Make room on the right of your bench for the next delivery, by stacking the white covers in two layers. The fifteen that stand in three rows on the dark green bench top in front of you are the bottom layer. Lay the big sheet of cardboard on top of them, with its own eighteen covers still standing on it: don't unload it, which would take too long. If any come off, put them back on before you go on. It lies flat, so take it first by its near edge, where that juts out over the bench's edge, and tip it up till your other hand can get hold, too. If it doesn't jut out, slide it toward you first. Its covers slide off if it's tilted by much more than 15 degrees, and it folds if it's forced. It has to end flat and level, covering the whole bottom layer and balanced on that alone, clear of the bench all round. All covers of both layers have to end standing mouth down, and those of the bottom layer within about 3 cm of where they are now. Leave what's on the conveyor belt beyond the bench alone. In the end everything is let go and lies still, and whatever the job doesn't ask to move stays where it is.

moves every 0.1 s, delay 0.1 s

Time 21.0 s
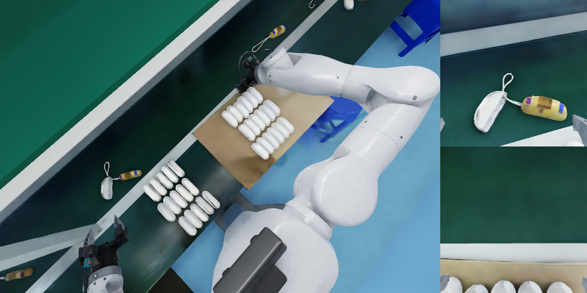C578 R529697364466588534571500571082e609608301 L409678224456554571586501552083e471620111

hold
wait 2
R503501499499501502500e503500497
R513506495496505504500e509501492
R528512489491510507500e517502483
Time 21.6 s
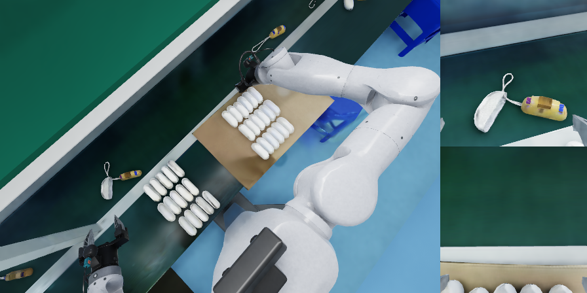C578 R529697364465587534572502570082e610608300 L409678224456554571586501552083e471620111

R539516482487514512500e524503474
R548517479485519517500e529504464
R556517476484524520500e532506455
R560514474484529523500e532507447
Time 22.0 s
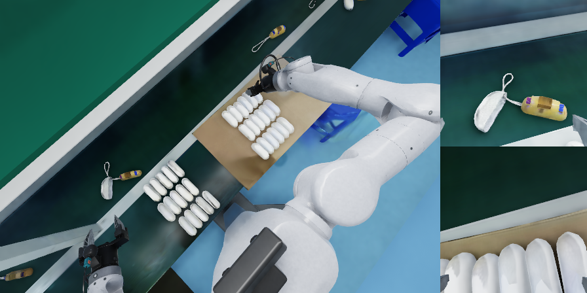C578 R543702356452584526581531550082e619610288 L409678224456554571586501552083e471620111

R561509474487532527500e529508439
R563505474490535529500e524509433
R567502473493538529500e518510428
R570499473497540529500e511511426
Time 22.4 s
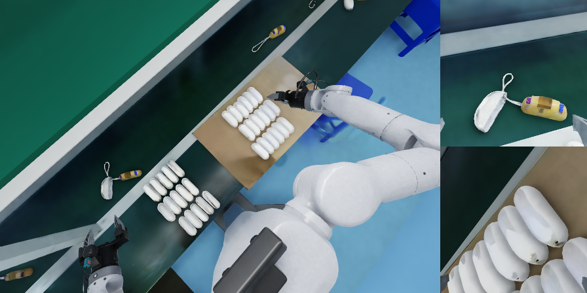C578 R565704346435565540572569505082e629613265 L409678224456554571586501552083e471620111

R573499470500541527500e503511427
R574500465503540523500e496510430
R571501460505538520500e490510435
R565503457505536516500e485509442
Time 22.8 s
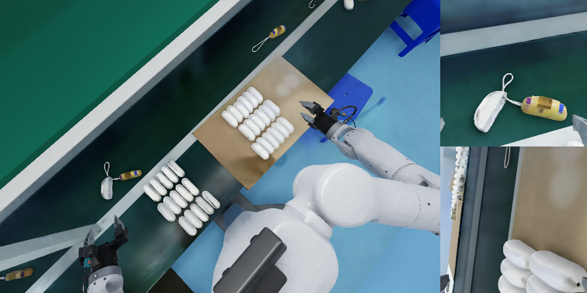C578 R593701335447538576534591478082e630617237 L409678224456554571586501552083e471620111

R556505456504532513500e483508450
R544505459504526510500e484506460
R533505466503519506500e486504471
R519504478501511503500e491502483
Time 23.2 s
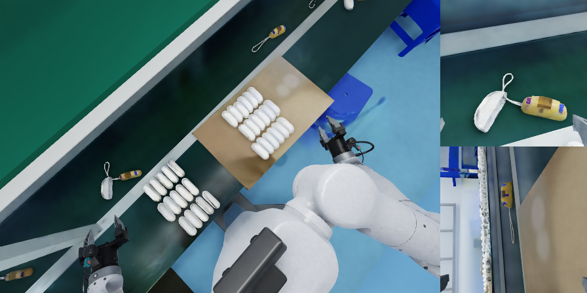C578 R615702317480524595506597476082e624620219 L409678224456554571586501552083e471620111

R508502491500505501500e496501493
R501501498
R499500499
hold
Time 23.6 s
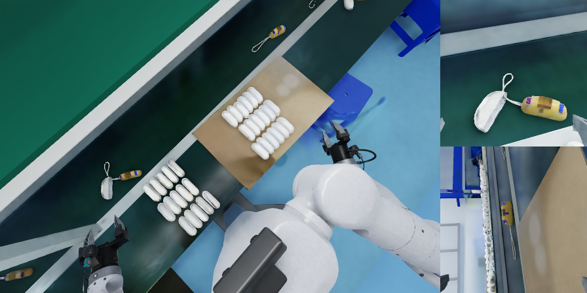C578 R617703315484524596504597476082e622621216 L409678224456554571586501552083e471620111

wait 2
R501502499e500503501
R504507500502500500500e499509502
R507514501504501500500e497520505
R508521502505501500500e495528507
R507525503506500500500e493534510
R506529504506500501500e490539513
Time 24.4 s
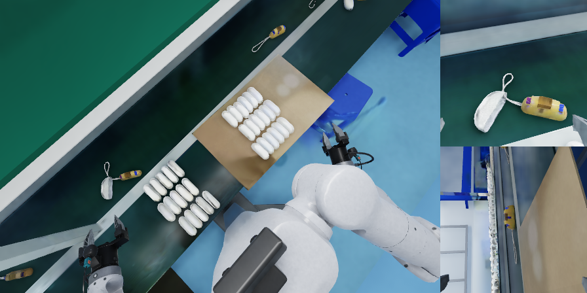C578 R621710315485517597504598483082e620631218 L409678224456554571586501552083e471620111

R502531505506501501500e487541516
R499531506506501501500e485542519
R494530507506499502500e482541522
R492528507506499502500e481538524
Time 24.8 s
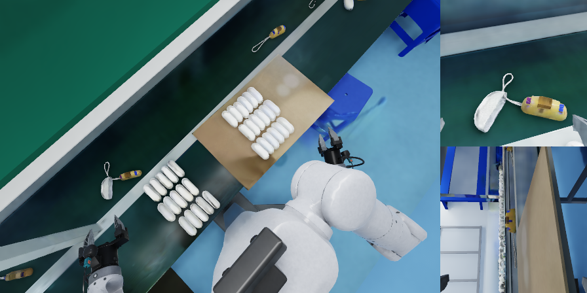C578 R621722316485508599502600492082e614646224 L409678224456554571586501552083e471620111

R490525508505500501500e480534524
R488520508505499501500e481529522
R489515508504499501500e483523520
R492511507502499501500e487516515
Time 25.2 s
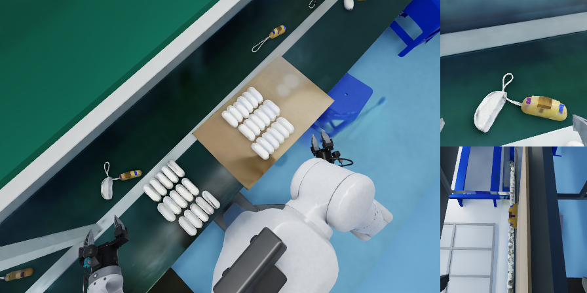C578 R618729317484502599501600498082e608656231 L409678224456554571586501552083e471620111

R494505505e492509510
R499502503e497504505
hold
hold
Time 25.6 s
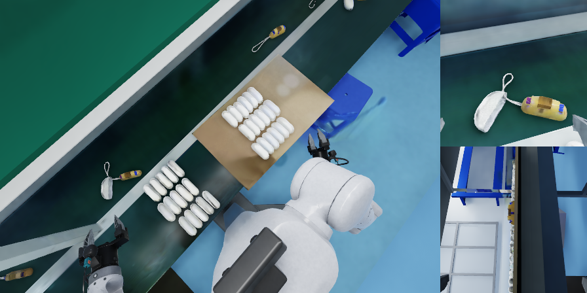C578 R616732319484501599500600499082e605660235 L409678224456554571586501552083e471620111

hold
hold
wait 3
R498500506501500500460
R497500512501500500460
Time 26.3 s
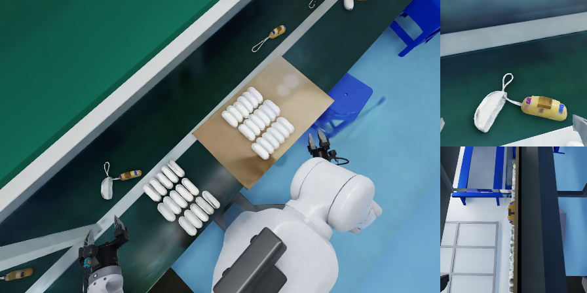C578 R616732320484500599500600500069e605660235 L409678224456554571586501552083e471620111

R497499514500500500460
R499499512500500500476
R499498511501500500488
R499499510
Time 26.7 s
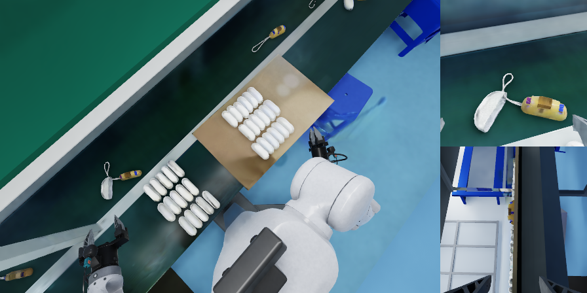C578 R615732324483500599500600500028e605661237 L409678224456554571586501552083e471620111

R499500509
R500500509
R500499508
R501499507
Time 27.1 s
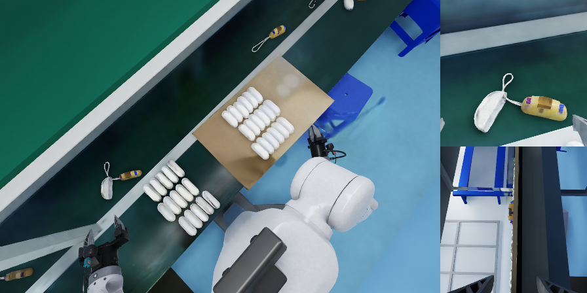C578 R614732328483500599500600500026e604662239 L409678224456554571586501552083e471620111

R501499506
R500499506
R500500505e497502498
R500500505e497502498
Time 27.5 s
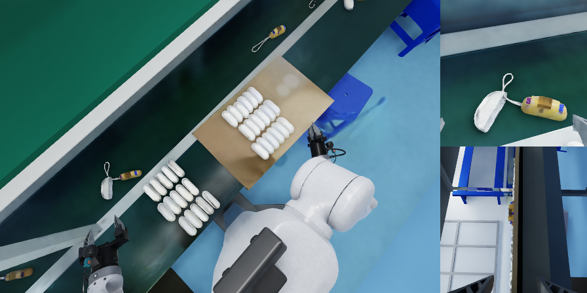C578 R614732330482500598500600500026e604662240 L409678224456554571586501552083e471620111

R501500503
R501500503
R500500503
R500500504
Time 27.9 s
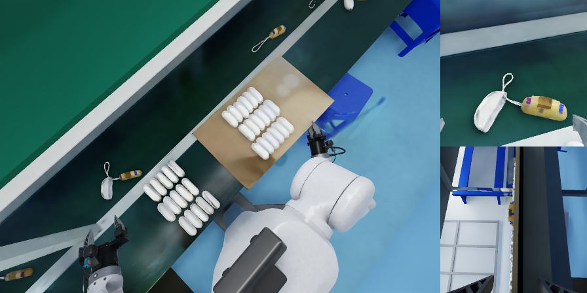C578 R614732331483500599500600500026e604663241 L409678224456554571586501552083e471620111

R500499505
R500499505
R500499505
R500499505
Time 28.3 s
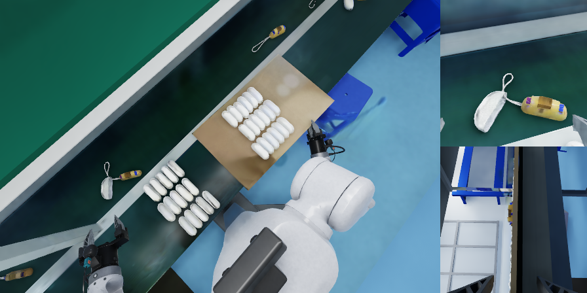C578 R613732332483500599500600500026e603663241 L409678224456554571586501552083e471620111

R500499505
R501500504
R502500502
hold
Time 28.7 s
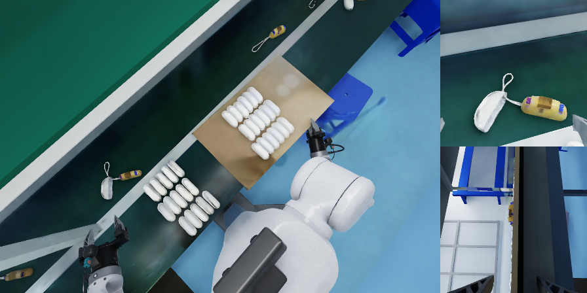C578 R613732334483500599500600500026e603663242 L409678224456554571586501552083e471620111

hold
hold
hold
R501499500500501500474
R500499500500501500474
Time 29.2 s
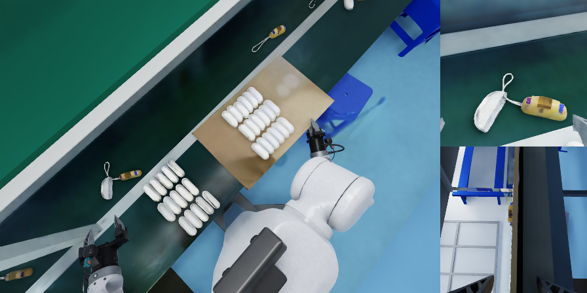C578 R613732334483500599500600500020e603663242 L409678224456554571586501552083e471620111

R500500499500500500487
hold
hold
hold
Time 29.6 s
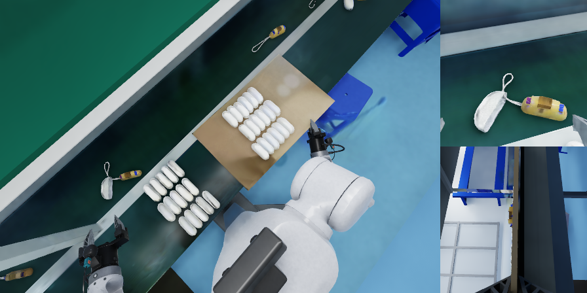C578 R614732334484500599500600500003e603663242 L409678224456554571586501552083e471620111

hold
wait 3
R499495500498500499498
R499490500497500498498
R501482499497500496498
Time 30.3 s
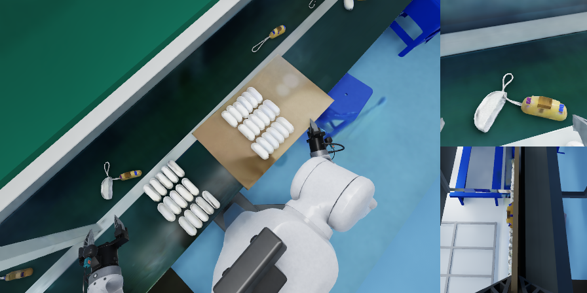C578 R613730335484502599501600498003e606660238 L409678224456554571586501552083e471620111

R501479499496500495498
R501476499495500495498
R501475499495500495498
R500477500496499495498
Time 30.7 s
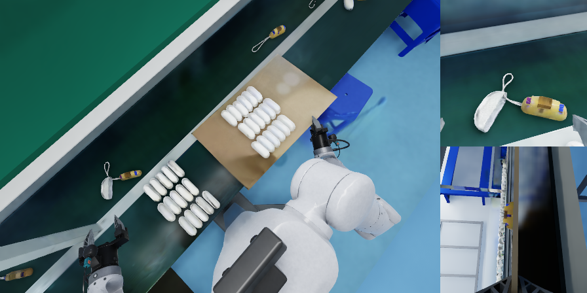C578 R612722335485511598509599491003e613651231 L409678224456554571586501552083e471620111

R500479500496499496498
R500485500497500497498
R501489500
R501495500
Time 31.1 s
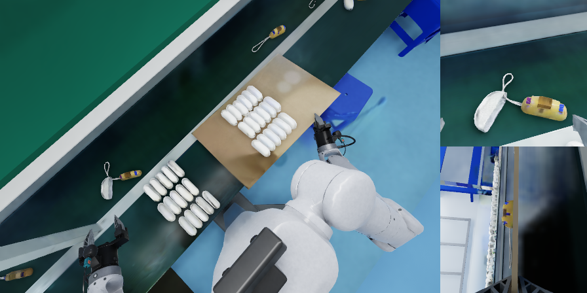C578 R612716335484515598513598487003e617644227 L409678224456554571586501552083e471620111

R502498500
R502499500
R502499500
R502499500
R502499500
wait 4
L500501500e500501500
L501502501501499498500e500503501
L502505503503498496500e501507501
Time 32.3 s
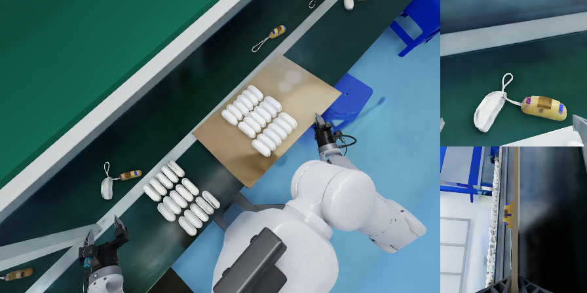C578 R612715335485515598513598487003e617643226 L409678224456554572586501552083e471620111

L503508505504497494500e501511502
L505510507506496492500e502514503
L507512510507496491500e502517504
L509514513508495490500e501519506
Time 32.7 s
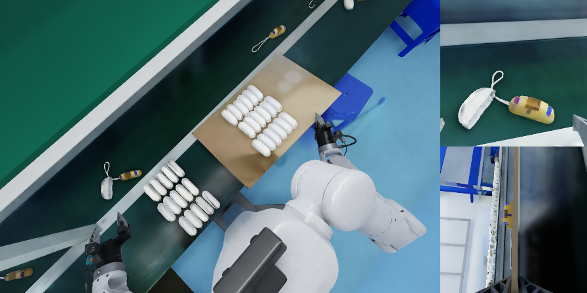C578 R612715335485515598513598487003e617643226 L411681226459554573583489555083e472624112

L512515518509495488500e500522508
L516516523510497486500e499525510
L518515528510497485500e497526512
L522515533510498485500e495527515
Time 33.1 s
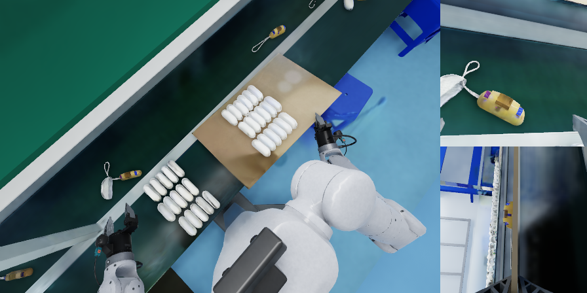C578 R612715335485515598513598487003e617643226 L417688234464552578575467557083e472633115

L527513538510499485500e494528517
L531512541510500483500e492528520
L536510545510502483500e490527523
L539509547508504484500e487525525
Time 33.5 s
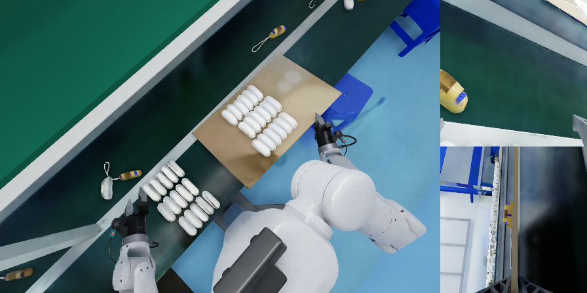C578 R612715335485515598513598487003e617643226 L429694249475548584563442551083e469644123

L544507548507505484500e485524527
L547504547506507485500e484521529
L551503545505508486500e483518530
L552502541503509488500e481515531
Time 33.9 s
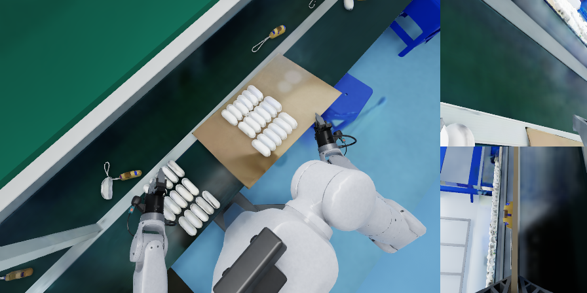C578 R612715335485515598513598487003e617643226 L448697268493543590551424541083e463653134

L553503537502510489500e481512532
L551503532501510491500e480509532
L550505526499511493500e480506532
L546506520497511494500e481503530
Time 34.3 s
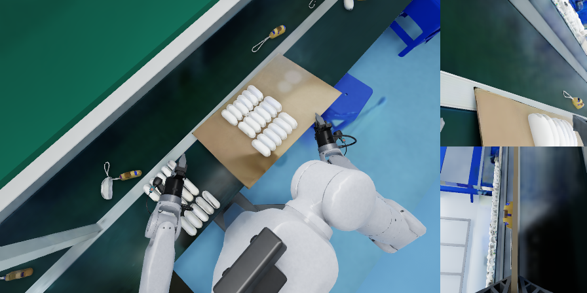C578 R612715335485515598513598487003e617643226 L472699283514542590543416532083e455658147

L541507515496510496500e482500529
L537508511497509498500e483498526
L532510507496509498500e485497524
L526511503496508499500e487496521
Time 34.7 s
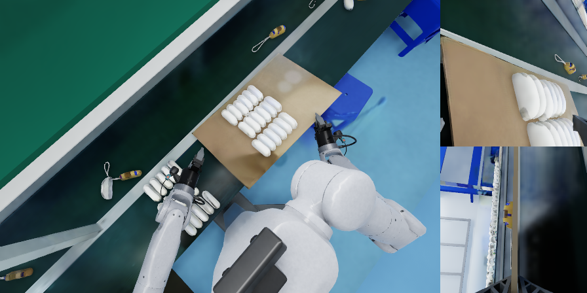C578 R612715335485515598513598487003e617643226 L488702287528546584542415532083e448658158

L520510501497506500500e489495517
L516509500497505501500e491496514
L511506500497504501500e494497511
L505503500e496498506
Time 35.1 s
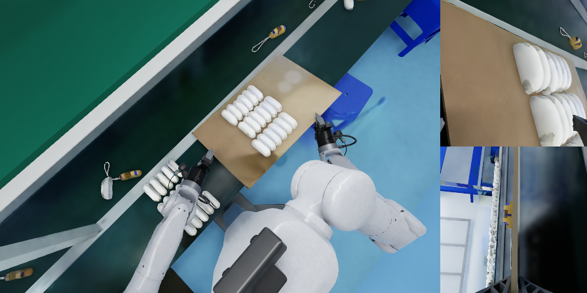C578 R612715335485515598513598487003e617643226 L494706287534549580545417532083e445656163

L502502500e498499502
hold
hold
hold
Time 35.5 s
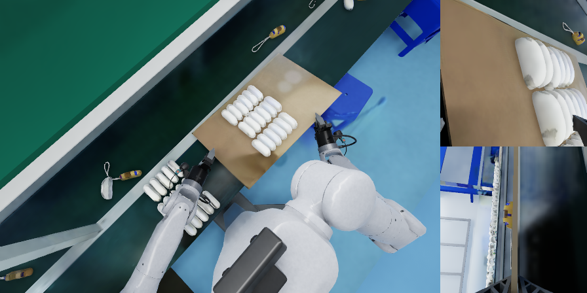C578 R612715335485515598513598487003e617643226 L495706287534550579545417533083e444656165

hold
L500509500500500500460
L500518500500500500460
L500529499499500500460
L501532500499500500476
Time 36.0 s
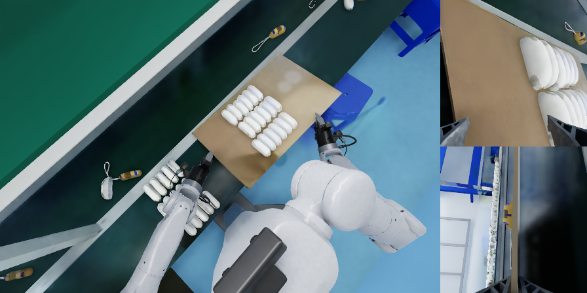C578 R612715335485515598513598487003e617643226 L495711287535550580545417532044e445657165

L501523499499500500489
L502518501
L503518504
L503518503
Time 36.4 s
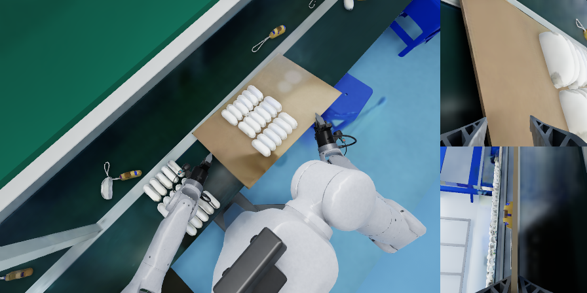C578 R612715335485515598513598487003e617643226 L495721288535550579545417533027e447660168

L504511505
L504507507
L504504507
L503503506
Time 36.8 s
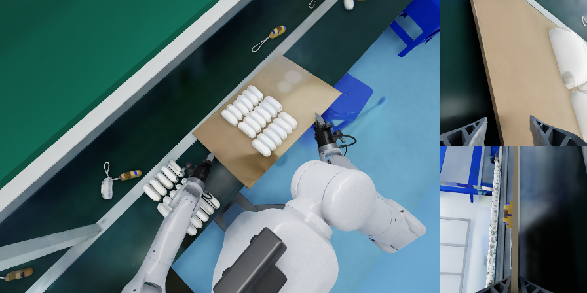C578 R612715335485515598513598487003e617643226 L497724290535550579545417533027e449662171

L502502504
L502502504
L502502504
L502501505
